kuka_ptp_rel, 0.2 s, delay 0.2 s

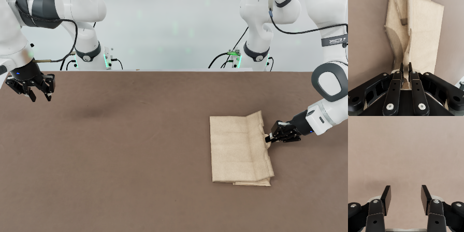R joints -7 -16 1 -130 0 115 -6, 466 -444 204, 0 1 -100, 4 -100 -1, 46. L joints -16 14 18 -120 -48 117 38, 551 333 62, -4 -61 -79, -5 -79 61, 12. Camera 1050 -41 877, -60 3 -80, 3 100 2

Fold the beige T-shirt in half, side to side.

R: GRIP(46.0)
L: PTP_REL {A1 -0.06, A2 0.03, A3 0.06, A4 0.01, A5 -0.16, A6 0.09, A7 0.04}
L: GRIP(46.2)
